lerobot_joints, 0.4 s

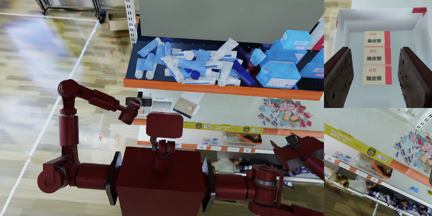R joints 146 26 -44 -117 129 105 17, 180 -479 337, 77 1 -64, 31 -88 36, 74. L joints -50 84 36 -112 -66 62 -116, 518 156 78, 66 2 -75, 2 -100 -1, 30. Camera -167 -1 1029, 55 2 -83, 7 -100 2
{"right_j1.pos": 145.8, "right_j2.pos": 25.6, "right_j3.pos": -43.5, "right_j4.pos": -117.1, "right_j5.pos": 129.3, "right_j6.pos": 104.7, "right_j7.pos": 17.3, "right_grip.pos": 100, "left_j1.pos": -49.9, "left_j2.pos": 83.8, "left_j3.pos": 35.7, "left_j4.pos": -112.1, "left_j5.pos": -65.8, "left_j6.pos": 61.8, "left_j7.pos": -115.7, "left_grip.pos": 41}

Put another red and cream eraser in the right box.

{"right_j1.pos": 145.8, "right_j2.pos": 25.6, "right_j3.pos": -43.5, "right_j4.pos": -117.1, "right_j5.pos": 129.3, "right_j6.pos": 104.7, "right_j7.pos": 17.3, "right_grip.pos": 100, "left_j1.pos": -48.6, "left_j2.pos": 84.3, "left_j3.pos": 35.8, "left_j4.pos": -110.7, "left_j5.pos": -66.7, "left_j6.pos": 61.2, "left_j7.pos": -114.5, "left_grip.pos": 63}
